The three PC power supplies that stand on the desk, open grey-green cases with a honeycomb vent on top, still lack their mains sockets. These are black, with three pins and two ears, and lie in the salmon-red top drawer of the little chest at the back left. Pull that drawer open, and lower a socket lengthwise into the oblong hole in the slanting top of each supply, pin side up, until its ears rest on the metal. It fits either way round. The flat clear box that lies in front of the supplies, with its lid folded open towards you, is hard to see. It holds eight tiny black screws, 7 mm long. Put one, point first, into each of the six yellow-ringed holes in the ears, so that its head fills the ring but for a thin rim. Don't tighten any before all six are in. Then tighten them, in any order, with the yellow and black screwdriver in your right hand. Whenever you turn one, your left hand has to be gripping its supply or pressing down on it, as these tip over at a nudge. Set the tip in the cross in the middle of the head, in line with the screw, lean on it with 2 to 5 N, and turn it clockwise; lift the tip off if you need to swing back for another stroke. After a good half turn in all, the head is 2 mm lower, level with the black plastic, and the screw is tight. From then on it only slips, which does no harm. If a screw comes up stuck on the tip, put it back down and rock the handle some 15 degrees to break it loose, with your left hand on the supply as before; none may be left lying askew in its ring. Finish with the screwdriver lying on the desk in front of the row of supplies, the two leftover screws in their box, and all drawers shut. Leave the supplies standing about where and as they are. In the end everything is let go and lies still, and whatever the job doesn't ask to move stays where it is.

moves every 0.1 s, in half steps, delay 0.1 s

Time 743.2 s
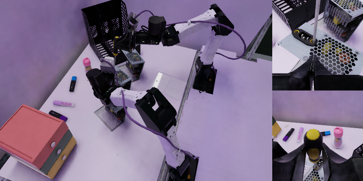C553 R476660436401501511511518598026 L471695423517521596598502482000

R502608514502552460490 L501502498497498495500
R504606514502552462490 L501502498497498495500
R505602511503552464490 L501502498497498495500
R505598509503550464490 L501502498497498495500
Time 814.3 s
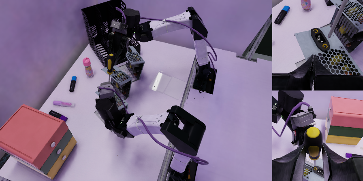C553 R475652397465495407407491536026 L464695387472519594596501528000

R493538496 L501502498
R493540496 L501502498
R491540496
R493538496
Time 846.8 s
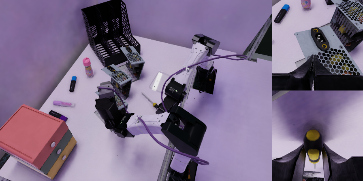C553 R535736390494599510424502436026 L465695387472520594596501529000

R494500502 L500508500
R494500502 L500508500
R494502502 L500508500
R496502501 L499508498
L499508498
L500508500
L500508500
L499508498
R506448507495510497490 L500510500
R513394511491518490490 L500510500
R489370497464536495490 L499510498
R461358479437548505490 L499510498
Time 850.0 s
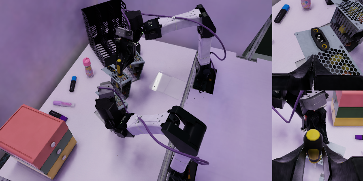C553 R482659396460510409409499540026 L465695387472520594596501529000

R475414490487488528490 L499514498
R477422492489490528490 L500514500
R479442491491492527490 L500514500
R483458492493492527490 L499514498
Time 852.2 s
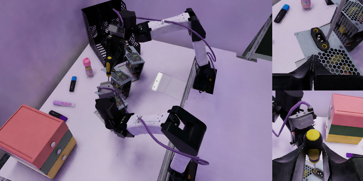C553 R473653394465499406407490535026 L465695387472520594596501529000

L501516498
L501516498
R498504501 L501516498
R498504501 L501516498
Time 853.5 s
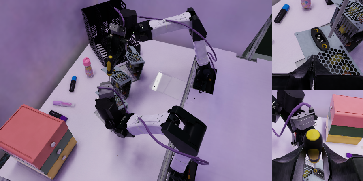C553 R474653394465499406407490535026 L465695387472520594596501529000

R495520512 L501516498
R498514507 L501518498
R499514502501500502490 L499516498
R500518500 L501516498
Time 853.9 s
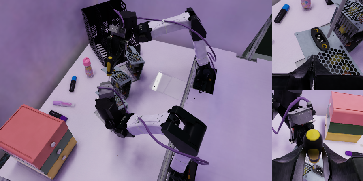C553 R473655395464499407407490536026 L465695387472520594596501529000

R500514500 L501516498
R500514500 L501516498
R498510501 L501516498
R498508501 L501516498
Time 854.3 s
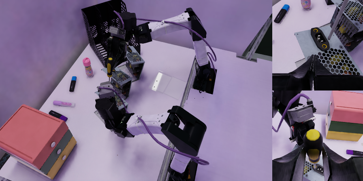C553 R473657395464500407407491536026 L465695387472520594596501529000

R498506501 L501516498
R498506501 L499516498
R498504501 L501516498
R498504501 L501516498
R498504501 L502516499
L501516498
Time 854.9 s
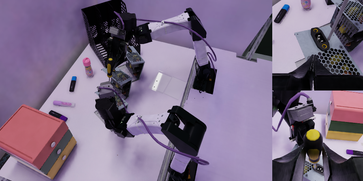C553 R473658395464500407407490536026 L465695387472520594596501529000

L501516498
L501516498
L501516498
L501516498
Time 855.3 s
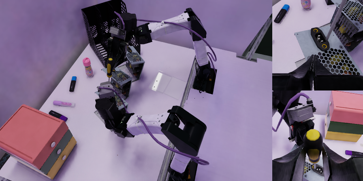C553 R473657395464499407407489536026 L465695387472520594596501529000

L502516499
R501506502 L501516498
R503508503499500496490 L501516498
R503508503 L501516498
L501516498
R502496501 L501516498
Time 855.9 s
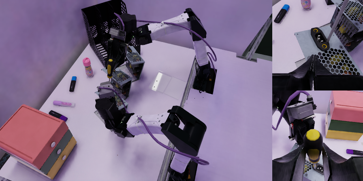C553 R473659396464500407407490536026 L465695387472520594596501529000

R502492501 L501516498
R502494501 L502516499
R502494501 L501516498
R502494501 L501516498
R502494499 L501516498
R502494499 L502516499
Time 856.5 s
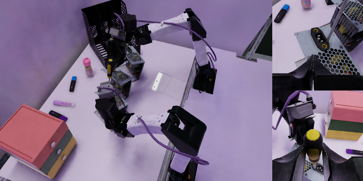C553 R473659396464499407407490536026 L465695387472520594596501529000

R502494499 L501516498
R502494499 L501516498
R502494499 L501516498
R502494499 L502516499
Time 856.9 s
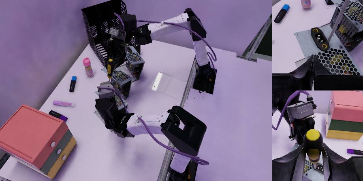C553 R473659396464499407407491536026 L465695387472520594596501529000

R502494499 L501516498
R502494499 L501516498
R502494499 L501516498
R502496499 L501516498
L502516499
L501516498
L501516498
L501516498
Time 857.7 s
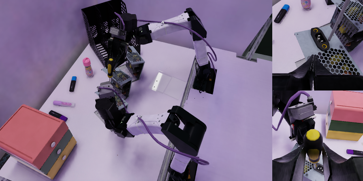C553 R474658396464499407407491536026 L465695387472520594596501529000

L501516498
R498500499 L501516498
L501516498
L502516499
L501516498
L501516498
L501516498
L501516498
L502516499
L502516499
L501516498
L501516498
L501516498
R498504501 L501516498
R498506501 L501516498
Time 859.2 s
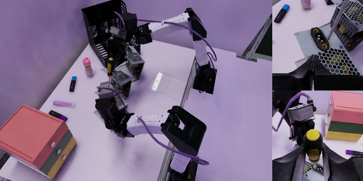C553 R474657396464499407407490536026 L465695387472520594596501529000

R498506501 L501516498
R499506496 L501516498
R498506492502498499490 L501516498
R498506492 L501516498
R497506497 L499514498
R497512497 L501516498
R497516497 L501514498
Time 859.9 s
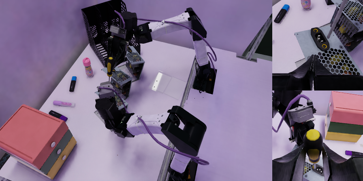C553 R474656396464499407407490536026 L465695387472520594596501529000

R497514497 L500514500
R497514497 L499514498
R497514497 L500514500
R499512496 L500514500
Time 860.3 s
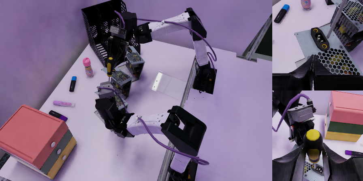C553 R473657396464499407407489536026 L465695387472520594596501529000

R499508496 L499514498
R501504496 L499514498
R503502497 L502514499
R503502497 L500514500
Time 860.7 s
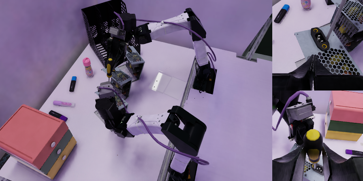C553 R473658396464500407407490536026 L465695387472520594596501529000

L499514498
L499514498
L500514500
R502500499 L500514500
R504500499 L500514500
L499514498
L499514498
L500514500
L500514500
L499514498
R502496499 L500514500
R502494499 L500514500
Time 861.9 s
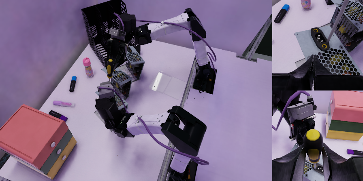C553 R473659395465500406407491535026 L465695387472520594596501529000

R502492499 L500514500
R502494499 L500514500
R502494499 L499514498
R502494499 L499514498
R502494501 L499514498
R502494501 L500514500
R502494501 L500514500
R502494501 L499514498
R502494501 L499514498
R502494501 L500514500
R502494501 L500514500
R501494502 L499514498
R501494502 L500514500
R500496500 L500514500
L500514500
L499514498
R497496495 L499514498
R495494489499498502490 L499514498
R495494489 L500514500
R495494491 L500514500
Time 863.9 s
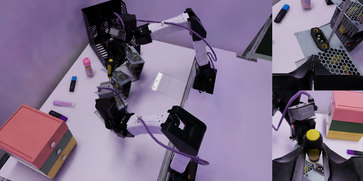C553 R474658395465500406407490535026 L465695387472520594596501529000

R494494493 L499514498
R493494496 L499514498
R493494496 L499514498
R493494496 L499514498
R493494496 L500514500
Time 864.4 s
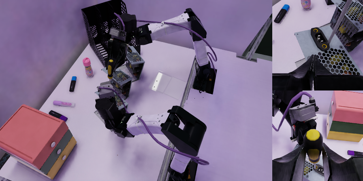C553 R474658394465500406407490535026 L465695387472520594596501529000

R493496496 L499514498
R493502498 L499514498
R493510498 L500514500
R494516500 L500514500
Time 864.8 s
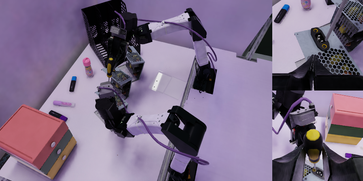C553 R474655394466498406407488534026 L465695387472520594596501529000

R494518500 L499514498
R496514499 L499514498
R500506500 L499514498
L500514500
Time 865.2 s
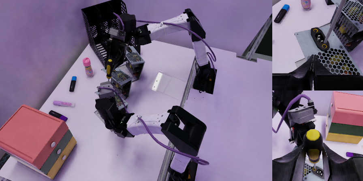C553 R473658394466499406407489534026 L465695387472520594596501529000

L499514498
L500514500
R502500499 L500514500
R504500499 L499514498
L499514498
L500514500
L500514500
L500514500
L499514498
L499514498
L500514500
L499514498
L499514498
L500514500
L500514500
L500512500
R502496499 L499514498
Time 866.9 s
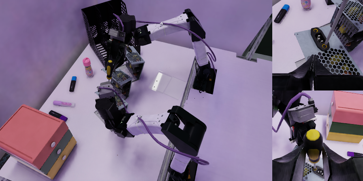C553 R473658394466499406407490534026 L465695387472520594596501529000

R502496501 L500514500
R502496499 L500512500
R498506501499498498490 L499512498
R492518500501500496490 L499512498
R487542499501504487490 L500512500
R482568501500510477490 L500512500
R481570499500520477490 L500512500
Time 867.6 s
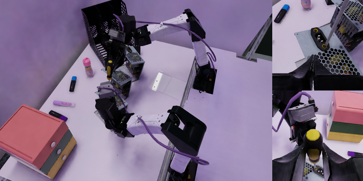C553 R473659393466499406406491534026 L465695387472520594596501529000

R479564497498528478490 L499512498
R477566500495542474490 L499512498
R476570504495552472490 L499514498
R477574508494558471490 L500514500
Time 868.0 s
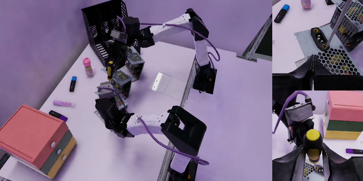C553 R474660394453497412412492547026 L465695387472520594596501529000

R476578511494560469490 L501514498
R476582513493560467490 L501514498
R477586514493560465490 L501514498
R477590516495560464490 L501514498
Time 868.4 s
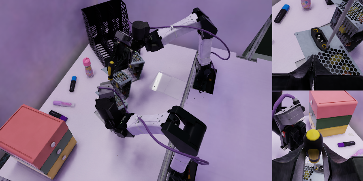C553 R474660394435495425425495566026 L465695387472520594596501529000

R480594518495560464490 L501514498
R482598519496560462490 L501514498
R485604523496560462490 L501514498
R487610522498560461490 L501514498
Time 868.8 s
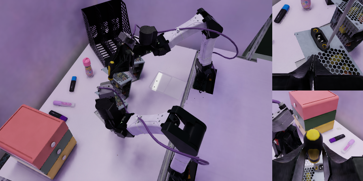C553 R473660395417493444444500583026 L465695387472520594596501529000

R490616523501562458490 L501514498
R489616522502560460490 L501514498
R491616519504558460490 L501514498
R492614515504550462490 L501512498
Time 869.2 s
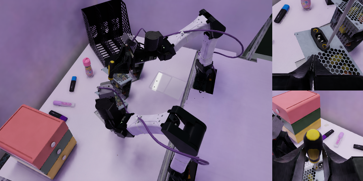C553 R473660396405493471470508595026 L465695387472520594596501529000

R492612508507542463490 L502512499
R491576505503528474490 L502512499
R488544501502516483490 L499512498
R493508504498508494490 L499510498
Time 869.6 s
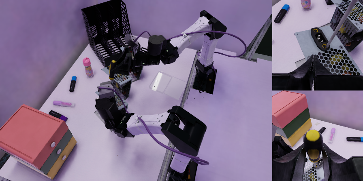C553 R474660397401495485484512598026 L465695387472520594596501529000

R497474505493504504490 L500510500
R506456507492504508490 L500510500
R513440511490504511490 L499508498
R513442511490504511490 L499508498
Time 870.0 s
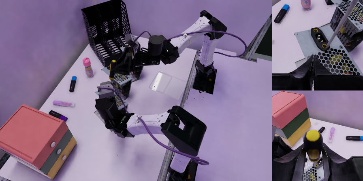C553 R475659397401494486485513598026 L465695387472520594596501529000

R506454509490504511490 L500508500
R498476507493504506490 L500508500
R490496503495504503490 L499508498
R500500500500500500490 L499508498
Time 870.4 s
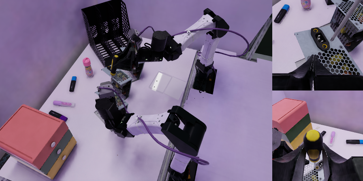C553 R477654398401491486485514598026 L465695387472520594596501529000

L500506500
L500506500
L499506498
L499506498
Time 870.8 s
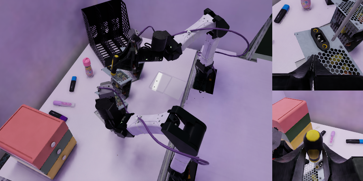C553 R477654398401491486485514598026 L465695387472520594596501529000

L499506498
L499506498
L500506500
L500506500
L499506498
L499506498
L499506498
R497504468512464497490 L500506500
R499508434523428492490 L500504500
R510498435528394505490 L499504498
R519482454528374519490 L499504498
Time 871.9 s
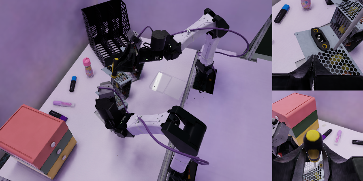C553 R477655393407495464464510593026 L465695387472520594596501529000

R524492475525368522490 L499504498
R530506480524364520490 L499504498
R519504485523370523490 L500504500
R510500497521378523490 L500504500
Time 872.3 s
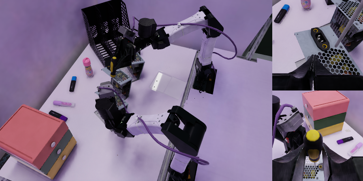C553 R476655395439495421421500562026 L465695387472520594596501529000

R497500503514422521490 L499504498
R489506507509464516490 L499504498
R499516502504486507490 L500504500
R499514498501494504490
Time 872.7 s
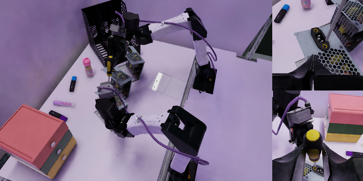C553 R474656397463495407408492538026 L465695387472520594596501529000

R496520499
R494524500
R492528500 L499504498
R492530500502498493490
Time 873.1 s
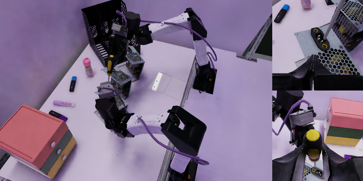C553 R474654397465493407407488536026 L465695387472520594596501529000

R492530500502500493490
R492530500502500493490
R492530500502500491490
R492530500502500491490
R492528502502500491490
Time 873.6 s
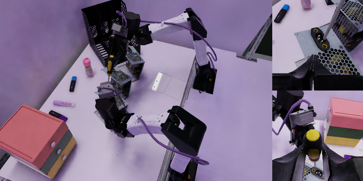C553 R474655397465493407407488536026 L465695387472520594596501529000

R494520502502500493490
R499510502
R501502502
R502496501
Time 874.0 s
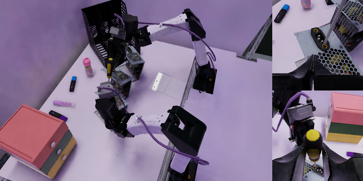C553 R473659396465495407407491536026 L465695387472520594596501529000

R501494502 L499502498
R501494502
R501492502
R501492502
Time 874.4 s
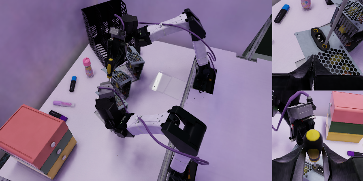C553 R473659396465496406407492535026 L465695387472520594596501529000

R501492502
R501492502
R501492502
R501492502
R501492502
R500494500
R502494499
R502492499
R500494500
R500494500
R496504501
R492516500499500498490
R489544499501504487490
R484570496500508477490
R482572494500518475490
R480574495498528476490
R481570497497542474490
R481574499497554472490
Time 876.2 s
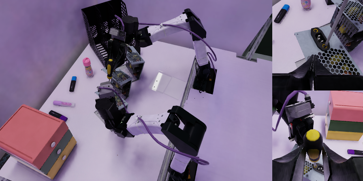C553 R473660397459495409409494542026 L465695387472520594596501529000

R480578501497560468490 L499500498
R480582503497562466490
R483590505498562463490
R486598508499562459490
